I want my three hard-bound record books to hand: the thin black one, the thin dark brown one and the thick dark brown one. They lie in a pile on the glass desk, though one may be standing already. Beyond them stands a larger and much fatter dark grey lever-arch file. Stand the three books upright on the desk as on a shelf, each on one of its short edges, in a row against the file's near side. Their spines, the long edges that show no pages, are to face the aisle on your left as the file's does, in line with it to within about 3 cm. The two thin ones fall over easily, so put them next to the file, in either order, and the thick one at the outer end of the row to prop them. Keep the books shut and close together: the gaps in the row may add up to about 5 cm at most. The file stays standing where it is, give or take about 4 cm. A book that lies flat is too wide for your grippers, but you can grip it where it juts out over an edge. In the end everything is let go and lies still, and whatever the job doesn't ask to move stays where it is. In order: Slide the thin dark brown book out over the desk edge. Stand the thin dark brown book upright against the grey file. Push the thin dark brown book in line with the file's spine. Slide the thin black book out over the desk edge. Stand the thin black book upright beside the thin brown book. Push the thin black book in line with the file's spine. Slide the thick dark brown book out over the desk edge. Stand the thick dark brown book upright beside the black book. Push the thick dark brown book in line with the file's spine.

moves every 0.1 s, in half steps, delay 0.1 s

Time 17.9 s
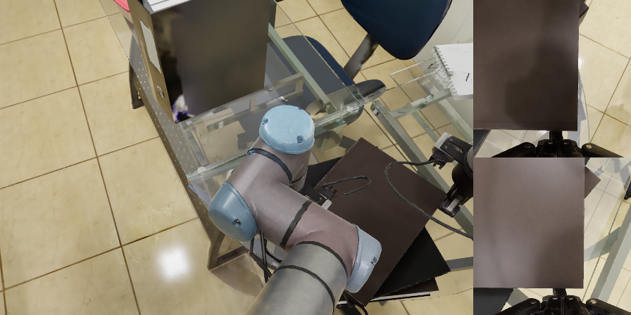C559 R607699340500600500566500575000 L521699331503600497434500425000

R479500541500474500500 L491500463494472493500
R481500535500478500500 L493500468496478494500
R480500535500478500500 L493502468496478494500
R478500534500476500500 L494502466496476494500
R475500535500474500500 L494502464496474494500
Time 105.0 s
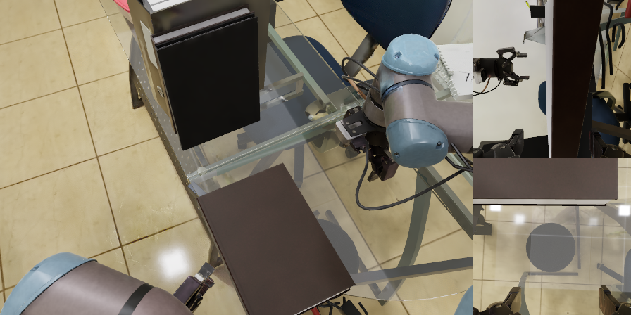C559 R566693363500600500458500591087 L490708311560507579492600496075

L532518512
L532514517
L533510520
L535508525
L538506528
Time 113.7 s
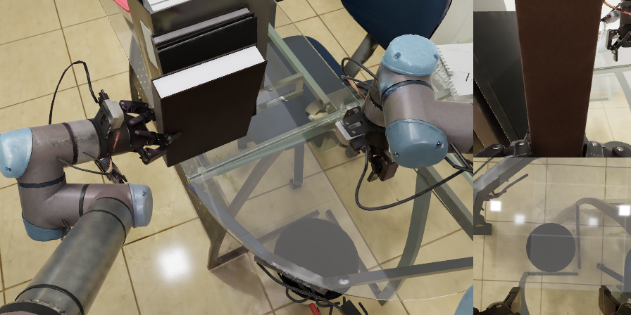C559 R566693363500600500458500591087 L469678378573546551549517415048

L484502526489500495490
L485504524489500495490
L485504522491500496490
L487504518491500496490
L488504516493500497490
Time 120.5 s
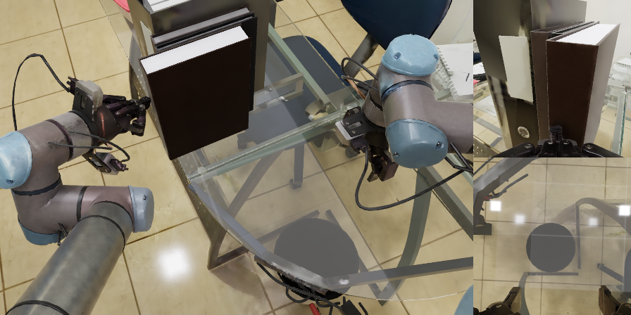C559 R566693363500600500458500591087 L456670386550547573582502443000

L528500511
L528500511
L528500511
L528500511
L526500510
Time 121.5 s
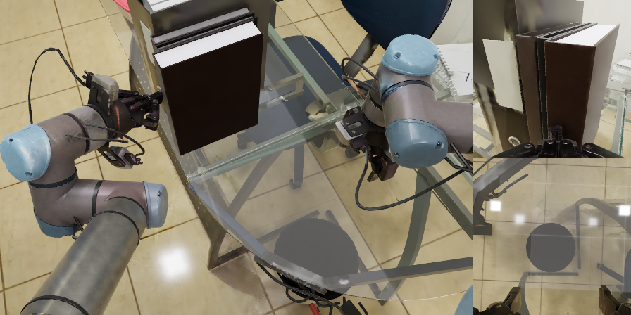C559 R566693363500600500458500591087 L462669389550547573582502443000

L523500508
L517500506
L476476485
L435450463
L399426447500500500540
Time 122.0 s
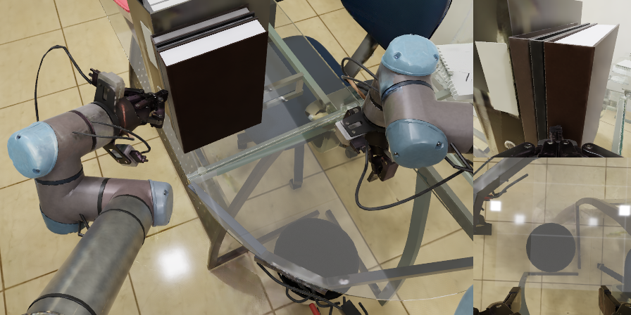C559 R566693363500600500458500591087 L463669389550547573582502442000

L370406433500500500540
L395424445500500500540
L390420442500500500540
L385416438500500500540
L408432451500500500540
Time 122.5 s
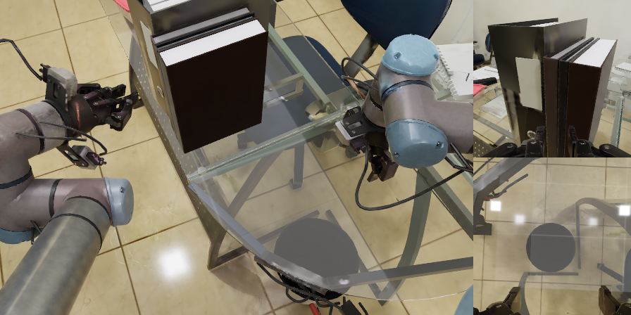C559 R566693363500600500458500591087 L446657381550547573582502443040

L435450463500500500540
L462470478500500500540
L482484487500500500538
L492490494500500500523
L497494497500500500511
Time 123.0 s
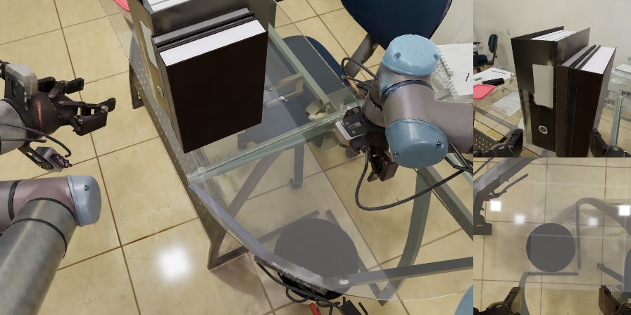C559 R566693363500600500458500591087 L438651377550547573582502443080

L499496497502500501508
hold
hold
hold
hold
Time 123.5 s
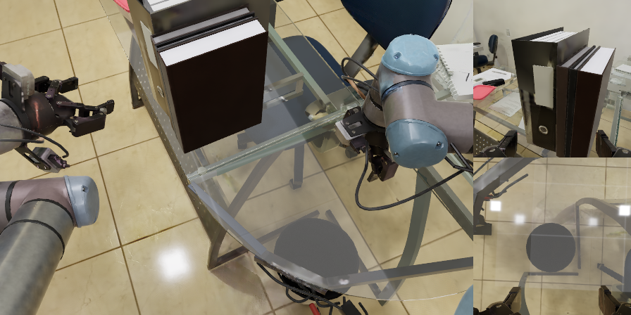C559 R566693363500600500458500591087 L438650376550547573582502443087

hold
hold
hold
hold
hold
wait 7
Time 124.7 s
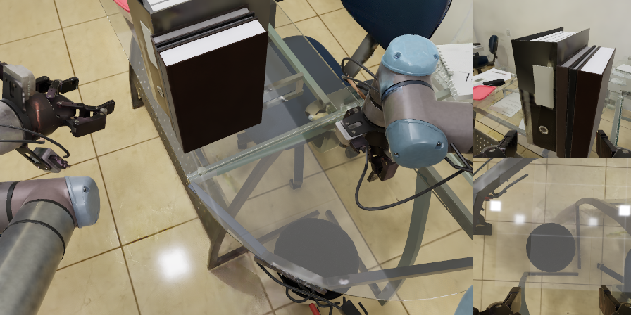C559 R566693363500600500458500591087 L438650376550547573582502443087

done
